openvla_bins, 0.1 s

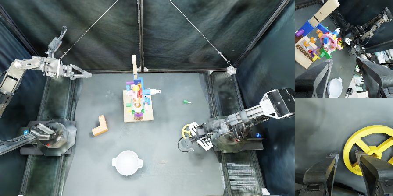R 271 233 1033, -2 43 90, -51 -78 36, 29. L -234 -92 728, 90 7 44, 42 18 -89, 42. Camera 1043, 2 -43 -90

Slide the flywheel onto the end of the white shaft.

126 127 127 128 128 129 101 128 128 128 128 128 128 181
